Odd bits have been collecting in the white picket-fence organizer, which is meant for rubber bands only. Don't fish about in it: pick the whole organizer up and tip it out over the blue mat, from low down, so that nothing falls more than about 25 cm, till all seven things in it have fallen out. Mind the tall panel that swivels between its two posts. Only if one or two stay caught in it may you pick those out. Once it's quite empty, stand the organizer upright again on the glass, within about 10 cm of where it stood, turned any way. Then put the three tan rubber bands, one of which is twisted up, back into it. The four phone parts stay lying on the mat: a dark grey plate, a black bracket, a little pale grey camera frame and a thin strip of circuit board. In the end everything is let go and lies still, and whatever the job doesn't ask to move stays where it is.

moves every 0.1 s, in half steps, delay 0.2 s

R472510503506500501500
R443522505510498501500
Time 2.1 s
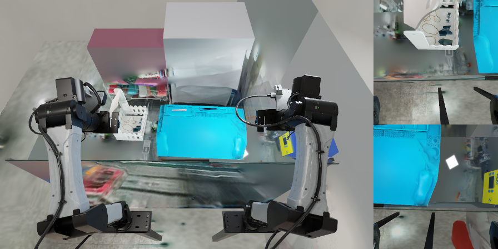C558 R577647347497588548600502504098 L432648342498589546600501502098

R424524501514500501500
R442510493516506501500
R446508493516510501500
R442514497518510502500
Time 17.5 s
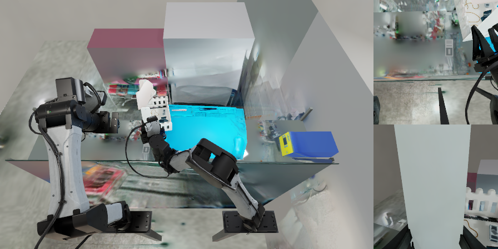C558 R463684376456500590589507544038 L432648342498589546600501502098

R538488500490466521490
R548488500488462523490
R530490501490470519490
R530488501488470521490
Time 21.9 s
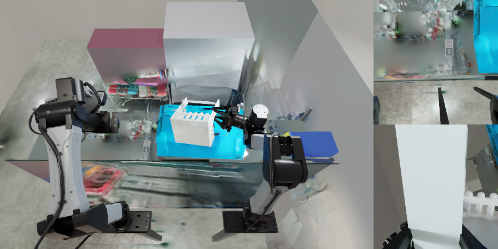C558 R530675378408502539490595471038 L432648342498589546600501502098

R453536528460488502490
R471530531460496502490
R485530535452502502490
R489526535442506501490
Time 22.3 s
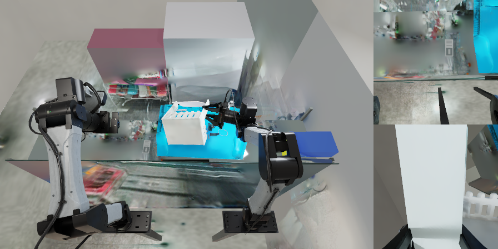C558 R522675380406507533493590458038 L432648342498589546600501502098

R489512533446508501490
R489494531450508501490
R489482527452506502490
R486478517467500505490
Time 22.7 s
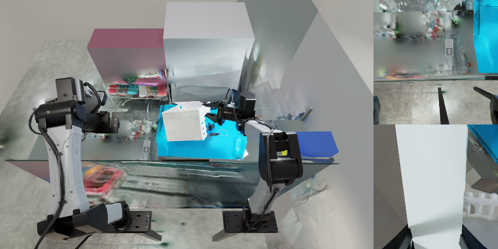C558 R523679385410521537490575434038 L432648342498589546600501502098

R481478508483496508490
R478488500487492509490
R476496496485490511490
R476498496487488511490
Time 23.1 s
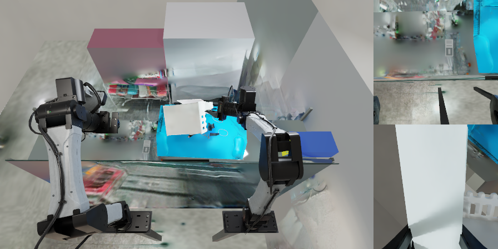C558 R524677388412526540488569429038 L432648342498589546600501502098

R476496494487488511490
R478500494487488509490
R485508493487490507490
R490516495489492505490
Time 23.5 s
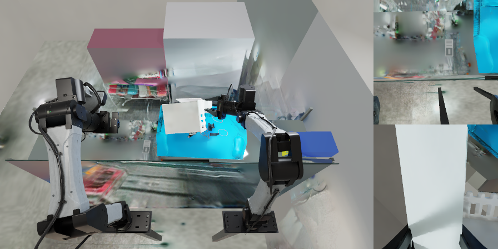C558 R523675388411525539488568428038 L432648342498589546600501502098

R496522500492496503490
R500522502494498501490
R502514502
R502506500
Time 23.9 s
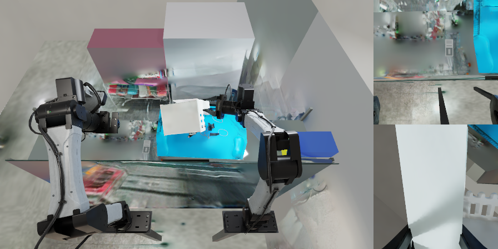C558 R521675387409524534488565425038 L432648342498589546600501502098

hold
hold
R496510500518500500490
R490518497534500501490
R485536489536500501490
